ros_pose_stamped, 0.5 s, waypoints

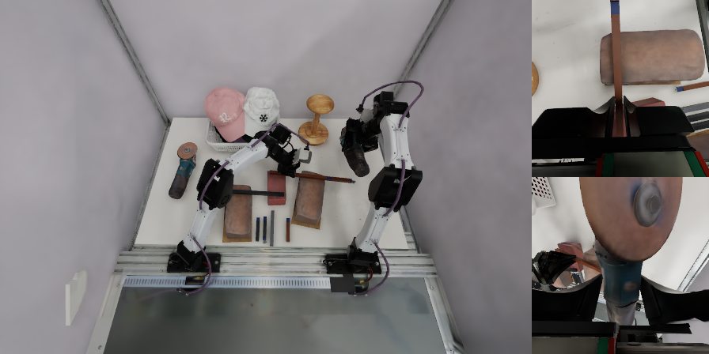R 404 -315 207, 31 25 -92, 2 -97 -26, 70. L 354 -90 99, -15 -71 -68, -98 20 2, 14. Camera -178 15 964, 51 2 -86, 1 -100 -1
right_pose: {position: {x: 0.4043, y: -0.3147, z: 0.2068}, orientation: {x: -0.979, y: 0.010, z: -0.155, w: 0.130}}
right_gripper: {position: 0.0702}
left_pose: {position: {x: 0.3539, y: -0.0905, z: 0.0987}, orientation: {x: 0.584, y: -0.707, z: 0.247, w: 0.313}}
left_gripper: {position: 0.0139}

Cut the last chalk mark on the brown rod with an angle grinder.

right_pose: {position: {x: 0.4047, y: -0.3138, z: 0.2137}, orientation: {x: -0.977, y: 0.011, z: -0.170, w: 0.130}}
right_gripper: {position: 0.0297}
left_pose: {position: {x: 0.3538, y: -0.0901, z: 0.0896}, orientation: {x: 0.584, y: -0.710, z: 0.244, w: 0.309}}
left_gripper: {position: 0.0000}
